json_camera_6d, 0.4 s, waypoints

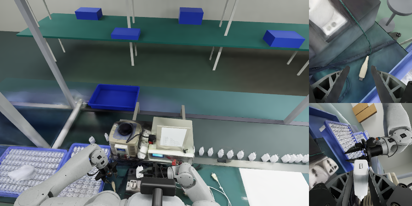R -81 411 903, -97 11 23, -17 -95 -26, 23. L -262 487 995, 25 83 50, -73 50 -46, 45. Camera 1178, 2 -70 -71
{"right": {"position": [-0.081, 0.411, 0.903], "rotation": [-0.186, 0.295, -0.937, -0.174, -0.949, -0.264], "gripper": 0.023}, "left": {"position": [-0.262, 0.487, 0.995], "rotation": [0.637, 0.251, -0.728, -0.729, 0.503, -0.464], "gripper": 0.045}}

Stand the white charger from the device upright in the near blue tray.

{"right": {"position": [-0.082, 0.408, 0.908], "rotation": [-0.044, 0.802, -0.596, -0.252, -0.586, -0.770], "gripper": 0.000}, "left": {"position": [-0.244, 0.441, 0.970], "rotation": [0.723, -0.081, -0.686, -0.481, 0.653, -0.585], "gripper": 0.046}}
